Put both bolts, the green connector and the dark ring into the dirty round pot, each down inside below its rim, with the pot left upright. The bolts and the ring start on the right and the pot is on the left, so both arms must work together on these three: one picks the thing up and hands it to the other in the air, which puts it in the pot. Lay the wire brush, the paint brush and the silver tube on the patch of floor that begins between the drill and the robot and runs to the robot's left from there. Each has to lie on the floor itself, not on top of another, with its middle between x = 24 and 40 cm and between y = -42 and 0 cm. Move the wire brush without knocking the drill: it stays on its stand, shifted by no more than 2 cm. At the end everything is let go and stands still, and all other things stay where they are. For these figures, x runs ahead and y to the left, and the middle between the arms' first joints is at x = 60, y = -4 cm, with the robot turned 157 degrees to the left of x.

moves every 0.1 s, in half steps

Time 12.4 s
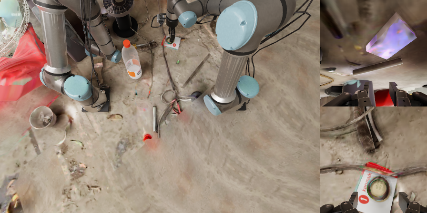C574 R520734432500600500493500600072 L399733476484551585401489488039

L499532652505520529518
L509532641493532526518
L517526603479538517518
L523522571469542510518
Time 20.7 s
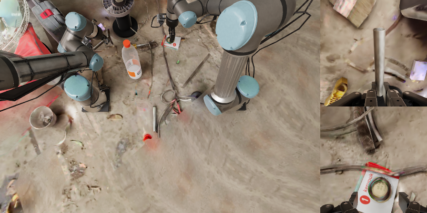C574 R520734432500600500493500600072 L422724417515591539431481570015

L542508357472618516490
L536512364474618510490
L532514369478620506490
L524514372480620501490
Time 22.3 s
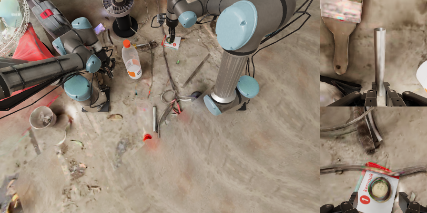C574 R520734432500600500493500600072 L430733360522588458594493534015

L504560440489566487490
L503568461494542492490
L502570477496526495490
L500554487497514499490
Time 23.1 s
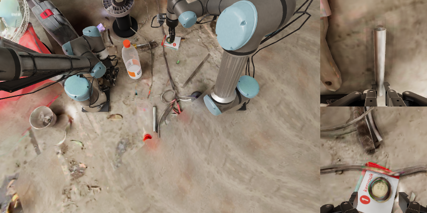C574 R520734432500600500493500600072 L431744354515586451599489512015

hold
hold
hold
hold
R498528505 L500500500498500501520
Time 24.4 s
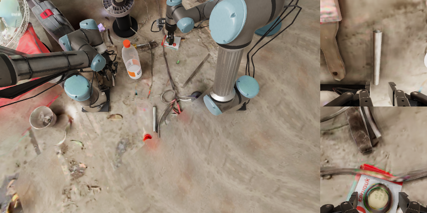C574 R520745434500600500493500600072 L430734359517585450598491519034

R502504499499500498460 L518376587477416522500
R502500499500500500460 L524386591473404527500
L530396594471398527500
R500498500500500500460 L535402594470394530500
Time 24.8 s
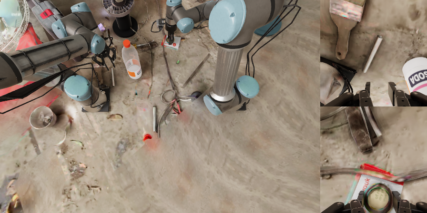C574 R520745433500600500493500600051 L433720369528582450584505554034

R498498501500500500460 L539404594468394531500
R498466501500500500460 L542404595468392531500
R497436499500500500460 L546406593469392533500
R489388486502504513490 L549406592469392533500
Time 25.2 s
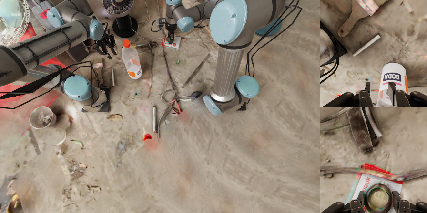C574 R520742433500600499493501600051 L438708381539580455550523583034

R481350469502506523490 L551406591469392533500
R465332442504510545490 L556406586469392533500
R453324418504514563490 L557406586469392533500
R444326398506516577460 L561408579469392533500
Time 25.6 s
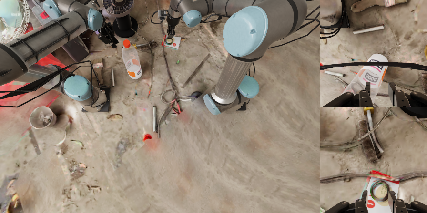C574 R516723427484599501497499600036 L445697391546581464505539592034

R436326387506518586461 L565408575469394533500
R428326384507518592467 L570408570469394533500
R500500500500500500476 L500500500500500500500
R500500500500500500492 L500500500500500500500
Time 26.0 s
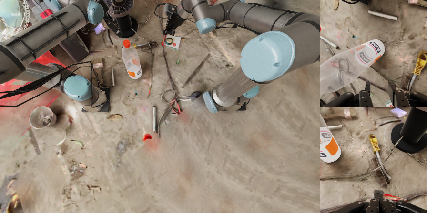C574 R510707417457590505505497600001 L451688399548583473466546582034

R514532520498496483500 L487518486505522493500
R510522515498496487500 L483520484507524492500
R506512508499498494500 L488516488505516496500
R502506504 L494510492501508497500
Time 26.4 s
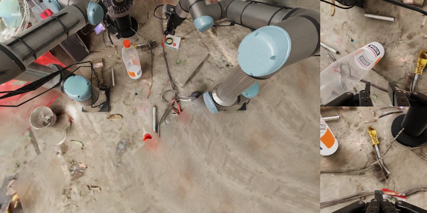C574 R511710419462592504503497600000 L450690398548583471475545586034

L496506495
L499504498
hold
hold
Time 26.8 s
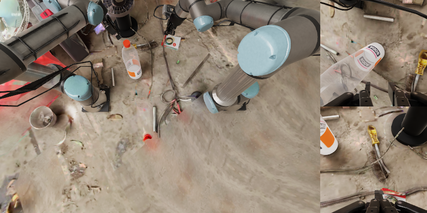C574 R511711419463593504503497600000 L449691397548582470476545586034

hold
hold
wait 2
R511520517499500489540 L504492505501494502500
R521542534498500477540 L508486507499488503500
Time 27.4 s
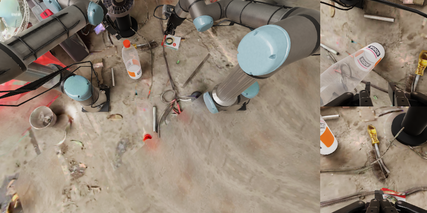C574 R511711420464593504503497600000 L450691397548582470475546585034

R532580551496500460540 L515478513496480506500
R540608563494500447540 L520470517495472507500
R538618559495500444540 L537452531489452514500
R535620554494500447540 L551438540483432520500
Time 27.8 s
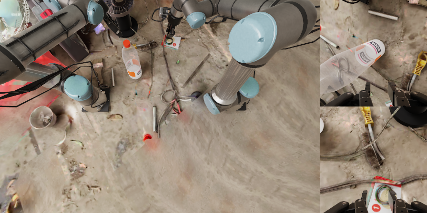C574 R515722426482598502502499600040 L452687399548583473463547580034

R527600542496500455533 L564426549479414526500
R522582532496500464533 L573418553476402527500
R514554520498500477521 L577414554474398528500
R508534512497500486506 L580414550474396528500
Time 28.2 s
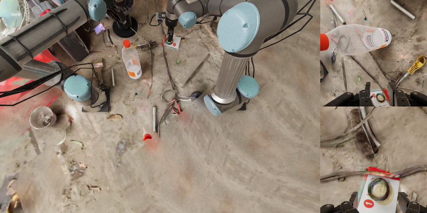C574 R518733431498600500502500600072 L460678405546587483431547555034

R504518505498500492500 L585428541477408525500
R503510501 L589444532480420523500
R502504499 L583466520487444515500
L575486508492464511500
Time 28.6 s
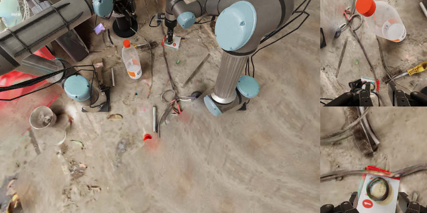C574 R519734431500600500502500600072 L470672410542590491413543524034

L555496502495480504500
L536500500499492503500
L520500499
L511500499
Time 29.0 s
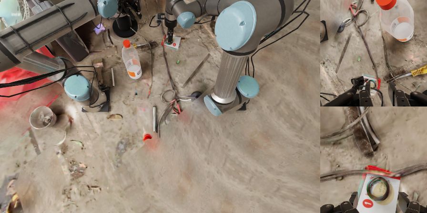C574 R519734431501600500502500600072 L475671410541591492411542518034

L504498500
hold
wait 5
R497516504501510502500
R496532506501520502500
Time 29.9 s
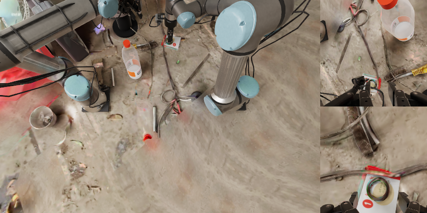C574 R518735431500600500503500600072 L475671410541591492411542518034

R496550506500520500500
R498566505500516500500
R499562503500510500500
R500556500
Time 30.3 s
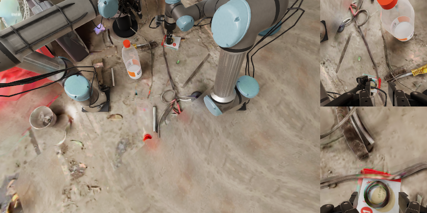C574 R518741432500600500510500599072 L475671410541591492411542518034

R502540499
R502526499
R502516499
R502510499
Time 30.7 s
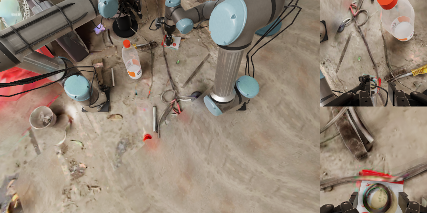C574 R518744432500600500511500599072 L475671410541591492411542518034

R502506499499500498460
R502502499499500498460
R502500499499500498460
hold
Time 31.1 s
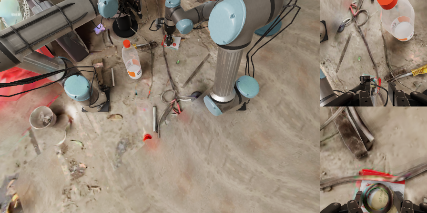C574 R518745432500600500511500599055 L475671410541591492411542518034

R500498500500500500460
R498496501500500500460
R498498501501500502460
R498498501501500502460
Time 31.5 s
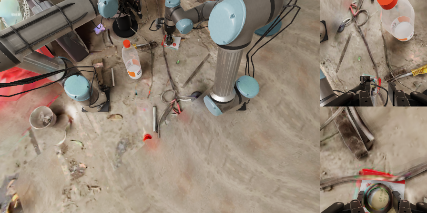C574 R518745432501600500511500599051 L475671410541591492411542518034

hold
hold
hold
hold
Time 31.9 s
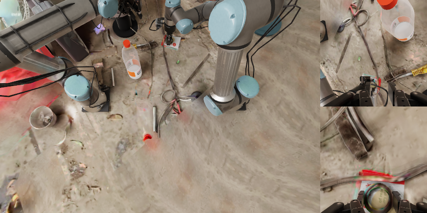C574 R518745432500600500511500599051 L475671410541591492411542518034

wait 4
R513474496
R524450490
R517402480502500508490
R504362471502502517490
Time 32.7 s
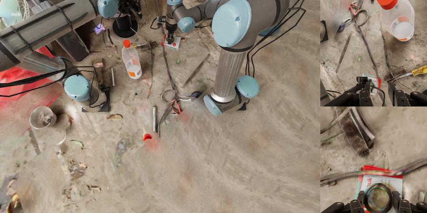C574 R520739431499600500511500599051 L475671410541591492411542518034

R478338446506502539490
R457328425508504558490
R440326409511506573490
R430326398514506582490
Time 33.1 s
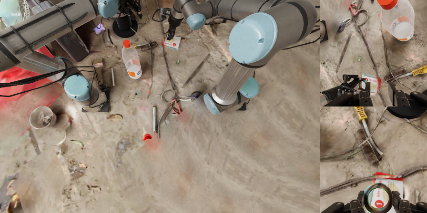C574 R516719423478597504513499599051 L475671410541591492411542518034

R421326394514506589490
R416326392516506592490
R397338408516506597490
R380350423517506599490
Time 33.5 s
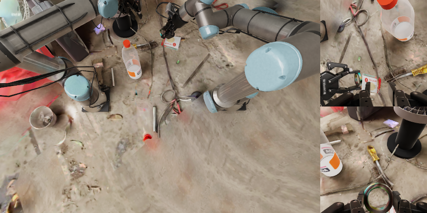C574 R505699411443582511517499599051 L475671410541591492411542518034

R370382452514504589490
R368410476513504581490
R380438492510502566490
R394458501507500555490
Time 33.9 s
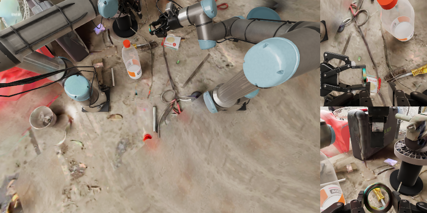C574 R490687408419556517520499598051 L475671410541591492411542518034

R417474503504500540490
R436484505503500530490
R457490503503500519490
R472494502502500513490
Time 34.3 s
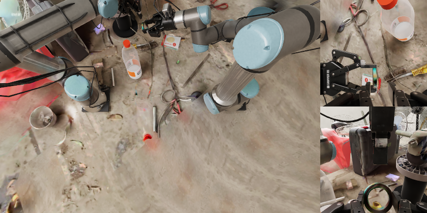C574 R481684409412544518520500598051 L475671410541591492411542518034

R485496501501500506490
R492498502
R496500500
hold
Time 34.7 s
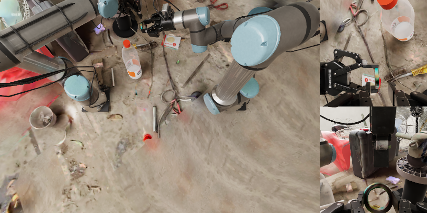C574 R480684409411542518520500598051 L475671410541591492411542518034

hold
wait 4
L511524495
L522546489
L526558485
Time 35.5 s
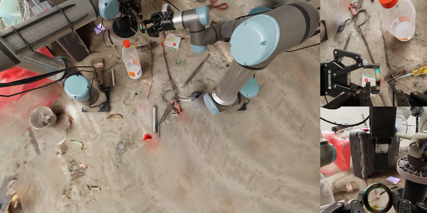C574 R480684409411542518520500598051 L476673409541591492411542518034

L528562484
L521546488
L513532491
L509518496500500500465
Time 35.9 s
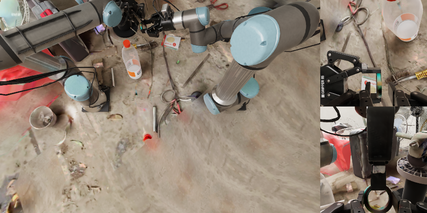C574 R480684409411542518520500598051 L479679408541591492411542518034

L505510497500500500465
L502506499500500500465
hold
L500502500500500500480
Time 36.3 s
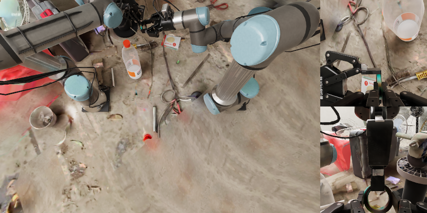C574 R480684409411542518520500598051 L479680408541591493411542518008

L500500500500500500492
L500500500498500501492
L500500500498500501492
hold
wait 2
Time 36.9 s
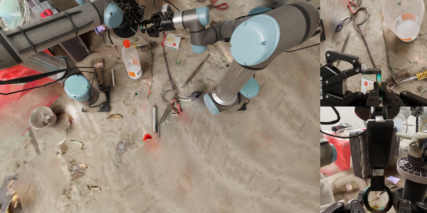C574 R480684409411543518520500598051 L480680408541591492411542518008

hold
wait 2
R500498500500500500519
R500498500500500500519
R500498500500500500519
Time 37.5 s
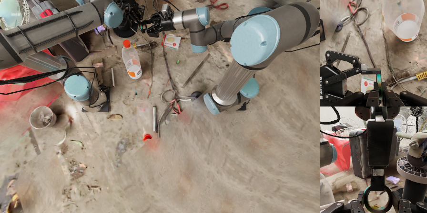C574 R480684409411543518520500598053 L480680408541591492411542518008

R500498500500500500519
R498498501500500500516
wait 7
R532492493 L467504501500498500492
R563480487 L433510504500496500492
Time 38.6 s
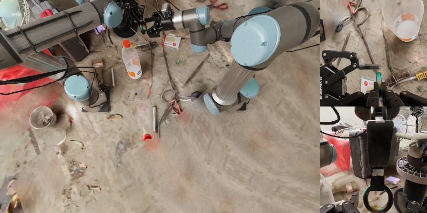C574 R480683409411543518520500598070 L478680408541591492411542518008

R610500480492510488500 L381516485493480504492
R646524475485518478500 L340520465488468508492
R667556501474528466467 L314520442482454513492
R680582526467536456467 L300518424478444515492
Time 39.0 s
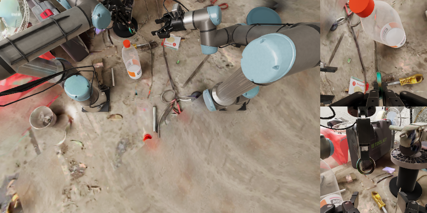C574 R496685408416550521527504596070 L461681405540592493409540506008

R681594561464540449467 L292518412477438516492
R682598585460542446490 L290518407475434517492
R681596601459544444481 L288518403476432519492
R680590613459544444500 L287518401474432519492
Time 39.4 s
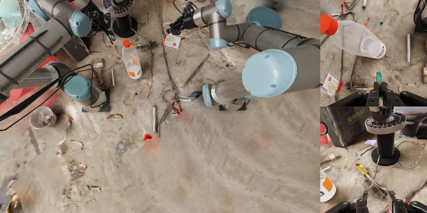C574 R517697417434571525545511589037 L436683394535594494408533477008

R680588617459544444500 L288518399474430519492
R679588620459544444500 L288518399474430519492
R677586621460544446500 L290514393473430518492
R678586622460544446500 L293510390475432517492
